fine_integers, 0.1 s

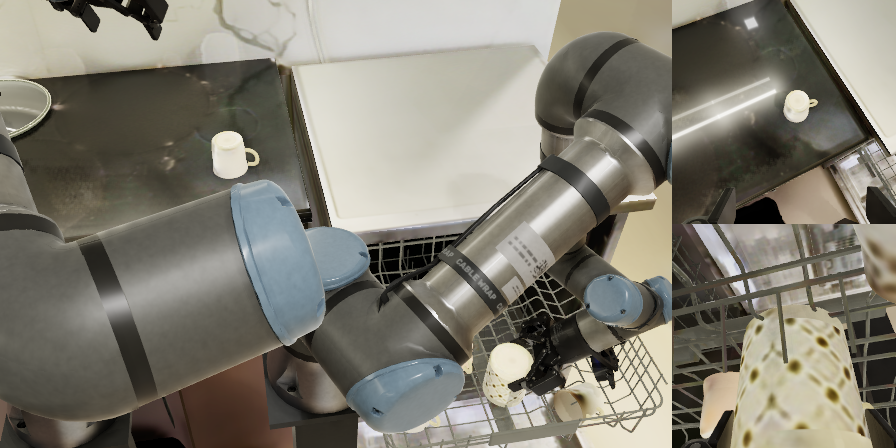R 144 -536 -271, 17 69 -71, -97 25 1, 88. L 304 42 374, 43 -21 -88, -42 -91 1, 88. Camera -593 -97 805, 74 -11 -67, -15 -99 0
14431,-53623,-27112,-14935,19426,6306,8760,30356,4219,37354,28696,-6316,7323,8756

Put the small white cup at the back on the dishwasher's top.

12802,-57784,-24158,-13812,21011,5932,8760,30358,4221,37355,28691,-6331,7321,8760
